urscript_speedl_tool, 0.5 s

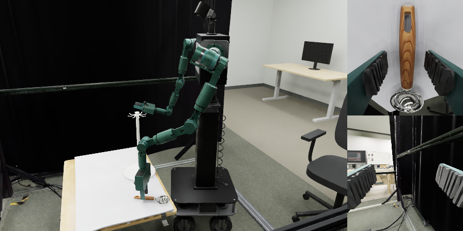R -329 691 2163, -97 -25 -1, -1 0 100, 80. L -166 922 1221, 1 100 -1, 18 1 98, 49. Base. Camera 957, 0 34 94, 100 0 0

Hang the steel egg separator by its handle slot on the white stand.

speedl(in_tool([0.000, 0.000, 0.000, 0.00, 0.00, 0.00]), a=5) # right
rq_move(0) # right
speedl(in_tool([0.000, 0.000, 0.019, 0.00, 0.00, 0.00]), a=5) # left
rq_move(101) # left
set_base([0.000, 0.000, 0.000])
